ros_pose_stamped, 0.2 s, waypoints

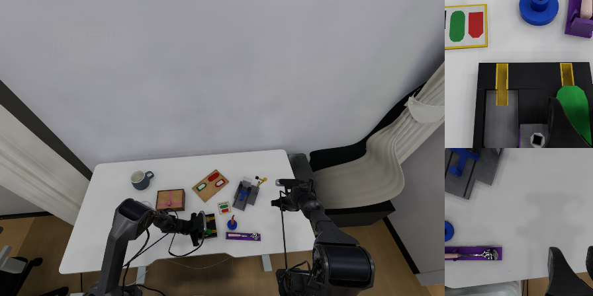R 268 -340 232, 24 -3 -97, -11 -99 0, 24. L 253 9 45, 4 -62 -78, -100 -7 1, 30. Camera -44 -66 1058, 61 -4 -79, -9 -100 -2
right_pose: {position: {x: 0.2677, y: -0.3405, z: 0.2323}, orientation: {x: 0.991, y: -0.054, z: 0.124, w: 0.007}}
right_gripper: {position: 0.0241}
left_pose: {position: {x: 0.2533, y: 0.0093, z: 0.0451}, orientation: {x: 0.692, y: -0.641, z: 0.241, w: 0.228}}
left_gripper: {position: 0.0301}

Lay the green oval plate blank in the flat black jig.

right_pose: {position: {x: 0.2676, y: -0.3405, z: 0.2322}, orientation: {x: 0.991, y: -0.053, z: 0.124, w: 0.008}}
right_gripper: {position: 0.0245}
left_pose: {position: {x: 0.2536, y: -0.0113, z: 0.0465}, orientation: {x: 0.691, y: -0.642, z: 0.240, w: 0.229}}
left_gripper: {position: 0.0179}
